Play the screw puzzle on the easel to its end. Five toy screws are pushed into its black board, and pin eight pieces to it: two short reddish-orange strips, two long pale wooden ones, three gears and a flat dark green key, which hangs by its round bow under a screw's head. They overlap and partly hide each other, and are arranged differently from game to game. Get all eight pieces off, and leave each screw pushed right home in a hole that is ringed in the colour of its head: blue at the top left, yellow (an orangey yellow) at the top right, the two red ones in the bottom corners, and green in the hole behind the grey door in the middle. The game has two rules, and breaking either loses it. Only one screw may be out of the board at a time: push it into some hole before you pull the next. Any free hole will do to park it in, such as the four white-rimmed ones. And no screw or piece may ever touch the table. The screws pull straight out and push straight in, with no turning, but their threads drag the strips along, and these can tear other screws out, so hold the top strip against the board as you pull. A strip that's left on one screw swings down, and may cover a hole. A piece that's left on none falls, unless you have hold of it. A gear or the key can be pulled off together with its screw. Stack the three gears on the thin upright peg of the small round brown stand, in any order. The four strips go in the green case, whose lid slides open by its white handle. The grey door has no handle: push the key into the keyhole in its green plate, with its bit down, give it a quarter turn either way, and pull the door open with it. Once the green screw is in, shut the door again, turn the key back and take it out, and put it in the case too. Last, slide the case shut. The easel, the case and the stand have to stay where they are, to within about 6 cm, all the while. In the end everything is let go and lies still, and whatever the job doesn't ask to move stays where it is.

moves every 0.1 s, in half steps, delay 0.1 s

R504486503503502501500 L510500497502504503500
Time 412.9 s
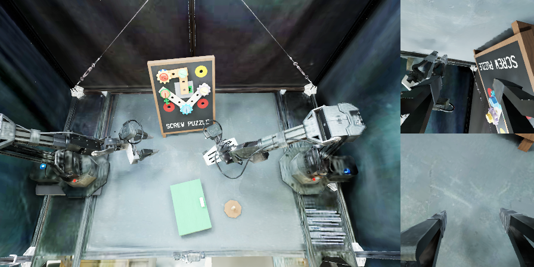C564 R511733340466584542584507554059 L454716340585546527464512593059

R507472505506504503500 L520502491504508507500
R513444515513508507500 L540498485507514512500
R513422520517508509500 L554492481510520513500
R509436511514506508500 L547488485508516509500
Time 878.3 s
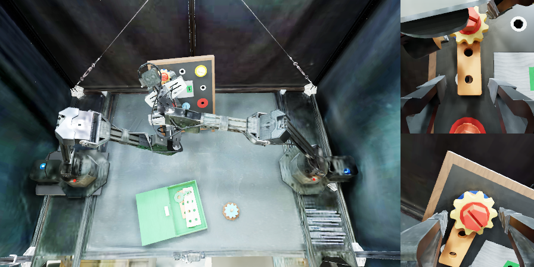C564 R465671392479525595587461529058 L465688383485492599599501515048

R494516501 L521500493509512504500
R494516501 L521502493511512503500
R494516501 L522502490511514503500
R496514500 L521500493511514503500
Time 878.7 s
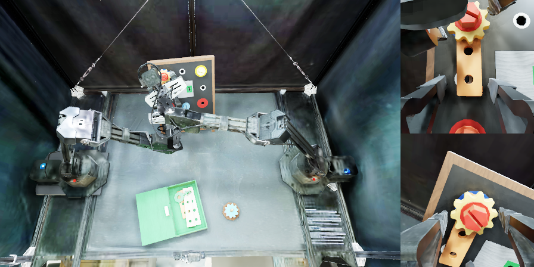C564 R465671392479525595587461529058 L465689384485492599599501515048

R496516500 L520502498509512504500
R500500500 L500500500500500500500
R500500500 L500500500
hold
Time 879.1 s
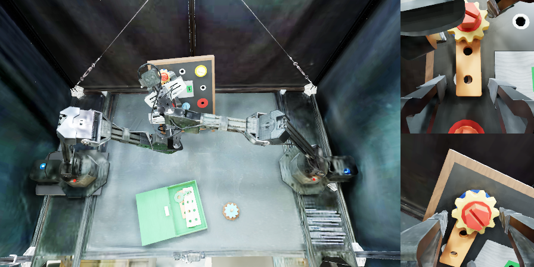C564 R465672392480526594587460530058 L465689384485492599599500515048

L504500500504504503500
L504500500505504504500
R501500502499500503500 L504500500506504503500
R503494501502500503500 L504500500505504502500
R503494501502500503460 L504500500504506503460
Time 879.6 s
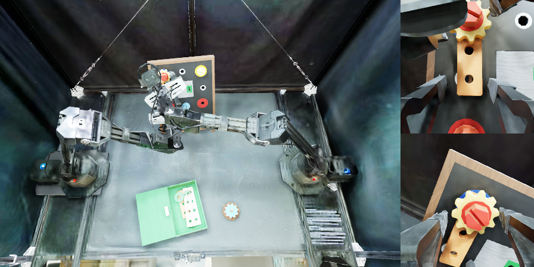C564 R465672392479526594587460530058 L465689384484494598599500516048

R503494501502502503460 L504500500505504504460
R503496498499500503460 L505498502506506503465
R504494500499500503460 L508496502506506503470
R503498501501500502460 L508498502506506503470
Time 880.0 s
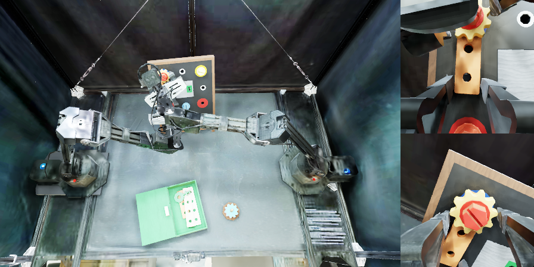C564 R465672392479525595587460529053 L464690384483495598599500517030

R504492500 L508498502506506503470
R504494500 L507496501506506503490
R504494500 L507498501506506503490
R502494499 L507498501506506503490
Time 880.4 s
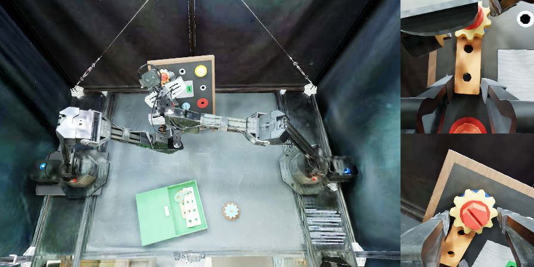C564 R465672392479525595587461529053 L464690384483495598599500517030

R503492501 L505498502506506503490
R502494499 L507498501506506503490
R503494498 L508498502506506503490
R502494499 L508498502506506503490
R502494499 L508498502506506503490
R502494499 L507498501506506503490
R502494499 L508498502506506503490
R504494500 L505498502506506503490
R503494498 L505498502506506503490
R502496499 L507498501506506503490
R502496499 L508498502506506503490
R502494499 L507498501506506503490
R502496499 L505498502506506503490
R503494498 L507498501506506503490
R503494498 L508498502506506503490
R503492498 L507498501506506503490
R502494499 L508498502506506503490
R502496499 L507498501506506503490
R502494499 L505498502506506503490
R502494499 L507496501506506503490
R502492499 L507498501506506503490
R502494499 L508498502506506503490
R502494499 L507498501506506503490
R502494499 L507496501506506503490
R503488489 L507500501506506503490
R502484478 L505500502506506503490
R502486476 L505500502506506503490
R501488469497498499490 L505500502506506503490
R501484465 L505500502506506503490
R501484461 L505498502506506503490
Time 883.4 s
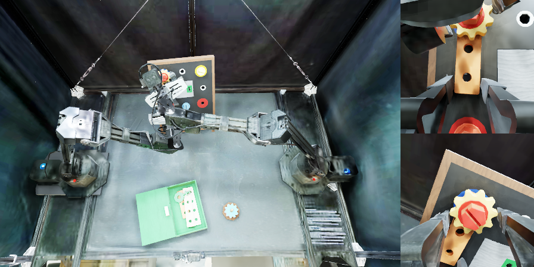C564 R466671391480525595588461529053 L465690384483495598599500517030

R500478454 L504500503506504503490
R502478458 L504500503506504503490
R501486465502498499490 L504500503506504503490
R501490474 L505500502506506503490
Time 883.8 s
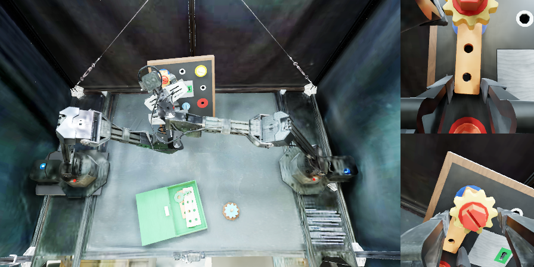C564 R466668385480525595588462529053 L465690384483495598599500517030

R501490477 L504502503506506503490
R500490475 L504500503506504503490
R501490477 L504500503506504503490
R500490475 L505500502506506503490
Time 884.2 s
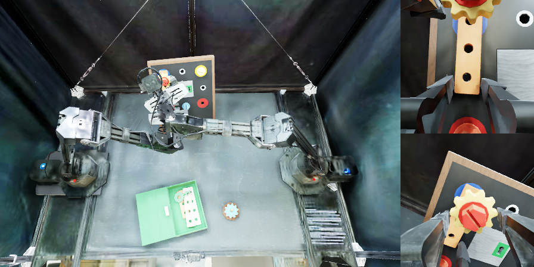C564 R467667383480525595588461529053 L465690384483495598599500517030

R500492479 L505502502505506502490
R498494485 L504502503506504503490
R499496489 L504500503506504503490
R498498492 L505502502506506503490
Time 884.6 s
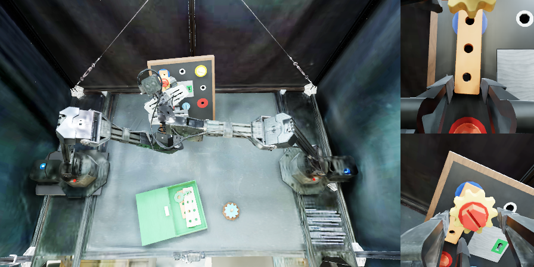C564 R467666381480525595588462529053 L465690384483495598599500517030

R497498490 L504500503506504503490
R497498490 L504500500506504503490
R497498490 L504500503506504503490
R497496490 L504502503506504503490
R497496490 L504500503505504502490
R497498490 L504500503506504503490
R497496490 L504500503506504503490
R497496490 L504502503506504503490
R497496490 L504502503506504503490
R497496490 L504502503506504503490
R497498490 L504502503506504503490
R498498492 L504502503506504503490
R498498492 L504502503506504503490
R497498490 L505500502505506502490
R496500493 L504502503506504503490
R498496492 L504500503506504503490
R499498494 L504502503506504503490
R498496497 L504502503506506503490
